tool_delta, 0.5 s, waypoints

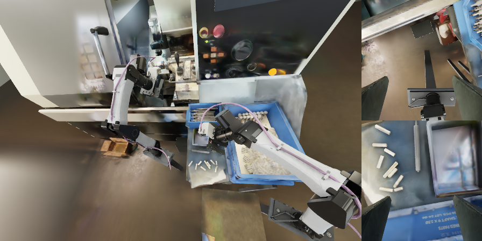R 43 632 214, -61 78 13, 22 1 97, 87. L -263 493 487, 20 89 41, 90 0 -44, 87. Camera 805, -19 84 50, 98 22 0

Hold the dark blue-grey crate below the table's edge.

R519497519508503491500
